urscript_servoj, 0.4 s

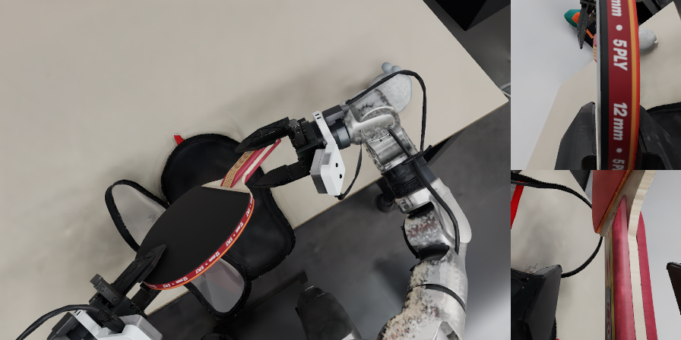R joints -36 -51 10 23 30 -46 78, 306 -116 231, 21 96 -21, 53 7 85, 63. L joints -22 49 3 -35 -25 14 -57, 251 41 261, 34 -93 -13, -69 -15 -70, 14. Camera 110 3 844, 29 -18 -94, -54 -84 0
servoj([-0.6313, -0.8916, 0.1702, 0.3931, 0.5275, -0.8061, 1.3662]) # right
rq_move(60) # right
servoj([-0.3896, 0.8587, 0.0507, -0.6114, -0.4370, 0.2520, -0.9880]) # left
rq_move(212) # left

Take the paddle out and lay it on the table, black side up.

servoj([-0.7216, -0.9538, 0.2656, 0.4132, 0.6240, -0.6420, 1.4569]) # right
rq_move(57) # right
servoj([-0.4708, 0.7773, 0.0503, -0.3593, 0.1106, -0.6935, -1.0001]) # left
rq_move(255) # left
